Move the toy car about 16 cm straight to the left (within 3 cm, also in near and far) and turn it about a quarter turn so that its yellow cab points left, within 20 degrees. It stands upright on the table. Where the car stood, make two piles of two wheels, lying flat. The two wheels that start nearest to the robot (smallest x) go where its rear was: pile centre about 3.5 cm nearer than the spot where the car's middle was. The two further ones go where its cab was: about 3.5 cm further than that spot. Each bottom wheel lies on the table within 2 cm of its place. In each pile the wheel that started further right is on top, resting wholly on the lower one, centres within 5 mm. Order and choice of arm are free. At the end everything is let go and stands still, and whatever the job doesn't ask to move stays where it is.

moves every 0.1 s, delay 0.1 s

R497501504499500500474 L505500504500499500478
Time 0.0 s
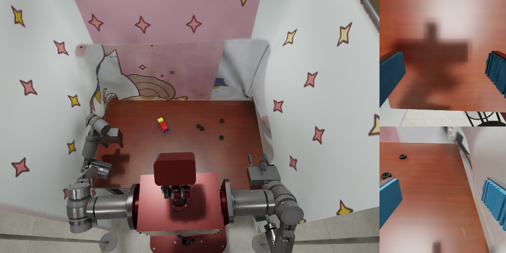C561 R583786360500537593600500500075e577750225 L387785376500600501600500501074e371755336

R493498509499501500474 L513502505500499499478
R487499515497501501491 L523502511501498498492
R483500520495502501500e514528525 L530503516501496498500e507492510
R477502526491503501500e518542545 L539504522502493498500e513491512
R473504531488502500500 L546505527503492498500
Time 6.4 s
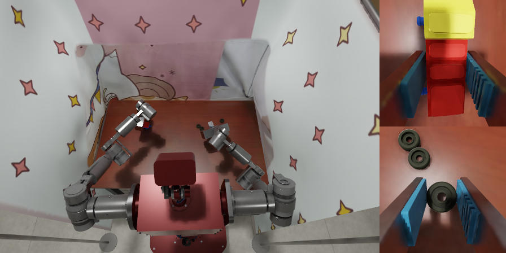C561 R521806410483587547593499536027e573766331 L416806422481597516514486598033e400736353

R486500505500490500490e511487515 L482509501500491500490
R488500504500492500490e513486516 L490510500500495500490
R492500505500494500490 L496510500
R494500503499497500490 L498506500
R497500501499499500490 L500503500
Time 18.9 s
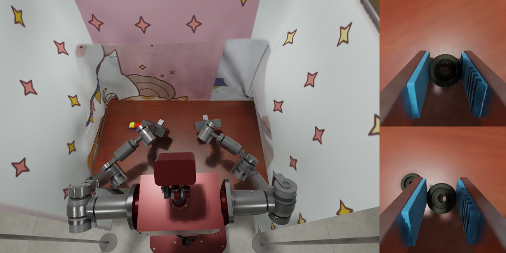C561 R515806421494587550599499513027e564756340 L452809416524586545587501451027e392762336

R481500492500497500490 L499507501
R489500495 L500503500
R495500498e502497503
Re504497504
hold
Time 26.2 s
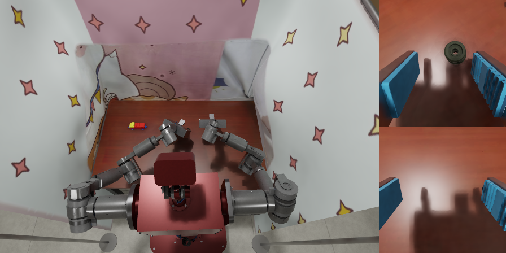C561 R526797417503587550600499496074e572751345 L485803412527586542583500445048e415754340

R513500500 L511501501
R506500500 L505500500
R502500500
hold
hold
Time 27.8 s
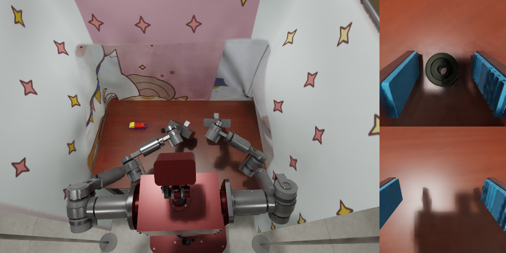C561 R531797418504587550600500493074e574754344 L490813414528586542583500444048e420751341

hold
L499500500500500500471
L500500500500500500471
L500500500500500500490
L499500500500500500492
L499496500500500500492
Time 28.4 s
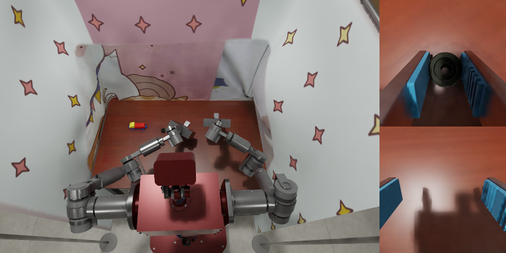C561 R531797418504587550600500493074e574754344 L490813414528586542583500444027e420751341

L499492501500500500492
L492489504
L485487507
L473489513
L463491518
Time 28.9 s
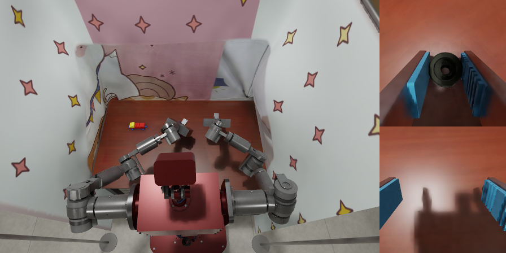C561 R531797418504587550600500493074e574754344 L487809416528586542583501444027e417751342

L452496523
L446499527
L449503525
L457504521e470494507
L467508515e478495505
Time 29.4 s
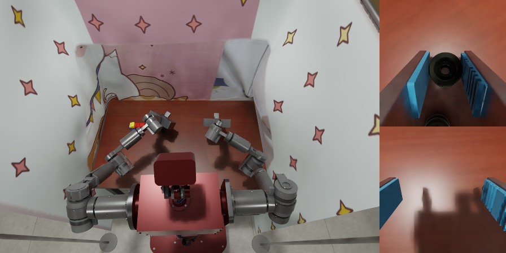C561 R531797418504587550600500493074e575754344 L462807428527586542583501444027e401750346

L475511512
L487511507
L495510502
L498506501
L499504500
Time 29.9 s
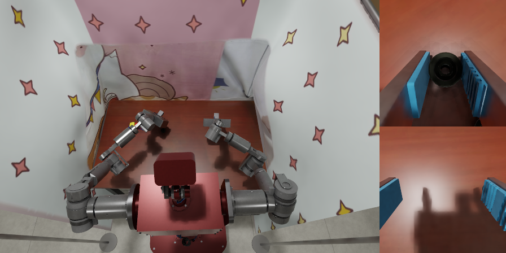C561 R531797418504587550600500493074e575754344 L450812433527586542583501444027e394749347

hold
hold
hold
hold
L500500500500500500540
L500500500500500500540
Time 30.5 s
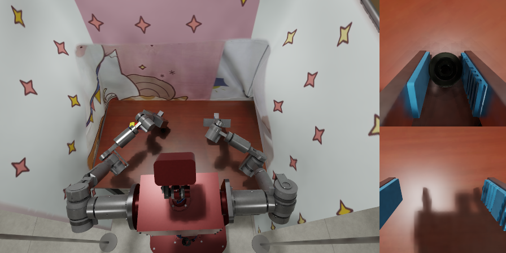C561 R531797418504587550600500493074e575754344 L450813433527586542583501444037e394749347

L501497500500500500526
L500494500500500500508
L498487498
L498481497
L491478492
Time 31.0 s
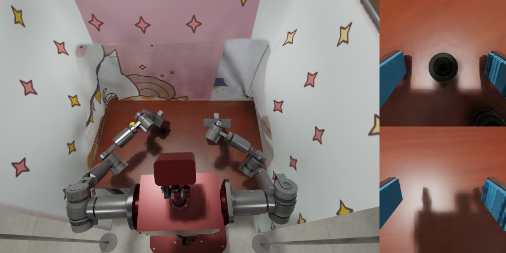C561 R531797418504587550600500493074e575754344 L450809432527587542583501444073e392749346

L485475486
L478478480
L474481475
L477488478
L482493482
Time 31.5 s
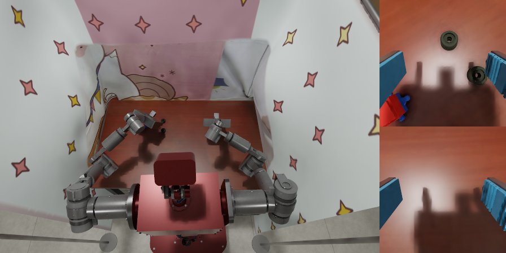C561 R531797418504587550600500493074e575754344 L440797422528586542583501444073e381751343

L487497488
L492499493
L496500496
hold
hold
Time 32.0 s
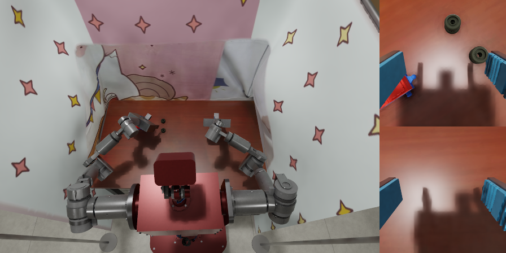C561 R531797418504587550600500493074e575754344 L436796418527586542583501444073e375753341

hold
hold
hold
hold
hold
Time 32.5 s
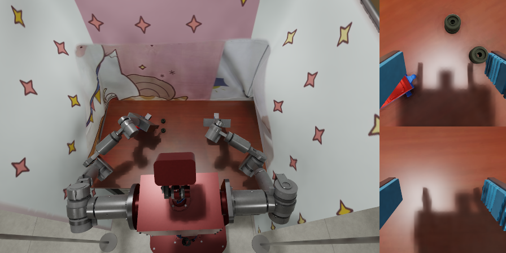C561 R531797418504587550600500493074e575754344 L436796418527586542583501444073e375753341

hold
hold
hold
hold
hold
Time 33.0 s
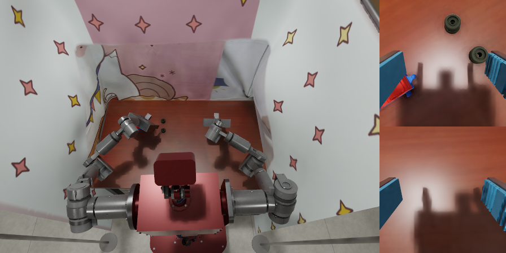C561 R531797418504587550600500493074e575754344 L436796418527586542583501444073e375753341

hold
